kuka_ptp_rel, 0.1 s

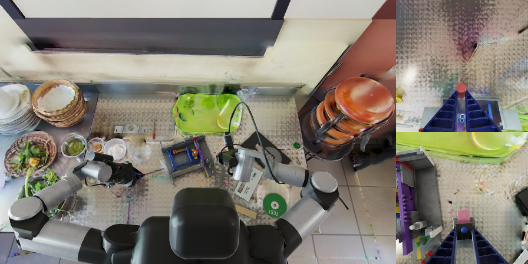R joints -66 -68 64 -126 -52 69 -22, 408 -160 100, 49 13 -86, 22 -97 -2, 22. L joints -45 96 -66 -114 111 37 -39, 312 261 55, 13 -40 -91, 93 37 -3, 12. Camera 44 -2 1171, 41 -2 -91, 0 -100 2

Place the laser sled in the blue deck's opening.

R: PTP_REL {A1 -1.88, A2 3.36, A3 -0.01, A4 0.79, A5 -0.78, A6 1.67, A7 0.77}
R: GRIP(0.0)
L: PTP_REL {A1 -0.49, A2 -0.58, A3 -0.41, A4 -0.40, A5 -1.77, A6 -0.13, A7 -2.08}
L: GRIP(0.0)
